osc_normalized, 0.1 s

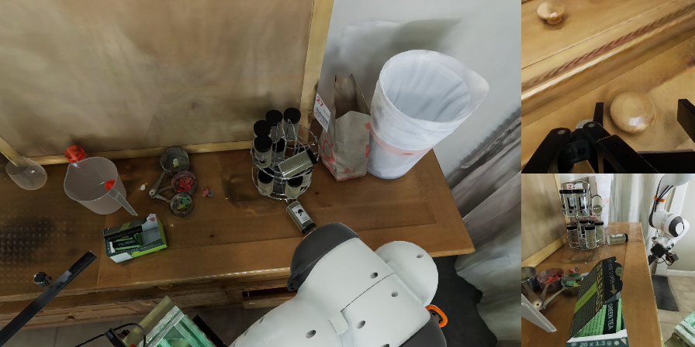R 433 -3 -178, 15 73 -66, -63 59 50, 67. Camera 139 -4 896, 37 32 -87, 66 -75 0

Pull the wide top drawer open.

[0.000, 0.001, -0.003, 0.001, 0.000, -0.009, 0.36]
